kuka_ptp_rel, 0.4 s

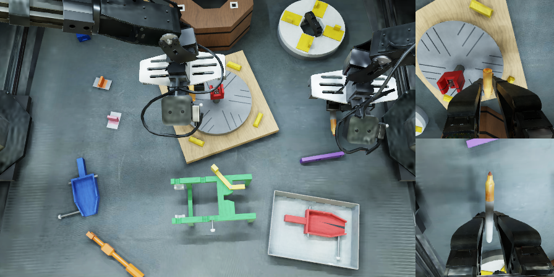R joints -16 -15 55 2 50 -103, 55 -263 44, -2 0 -100, 5 100 0, 11. L joints 10 19 6 -1 59 99, 81 28 74, 0 -10 -99, -1 99 -10, 12. Camera -247 -8 722, 33 1 -94, 0 -100 0

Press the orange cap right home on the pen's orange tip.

R: PTP_REL {A1 -7.88, A2 2.20, A3 -5.09, A4 17.68, A5 2.03, A6 -10.87}
R: GRIP(0.0)
L: PTP_REL {A1 -3.88, A2 -9.13, A3 10.82, A4 8.32, A5 -14.03, A6 -17.45}
L: GRIP(0.0)
